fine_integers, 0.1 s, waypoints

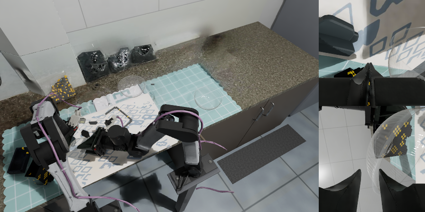R 255 177 149, 60 78 -17, -11 -13 -99, 28. L 349 258 44, -23 -14 -96, -80 -53 27, 0. Camera -218 61 901, 55 -28 -79, -45 -89 0
25490,17730,14897,-16687,5787,-4772,2848,34942,25751,4432,25581,-13726,-1968,0

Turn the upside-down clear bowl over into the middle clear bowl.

25962,17476,14852,-16637,5827,-5005,2812,35619,26568,4788,25676,-13814,-1814,0
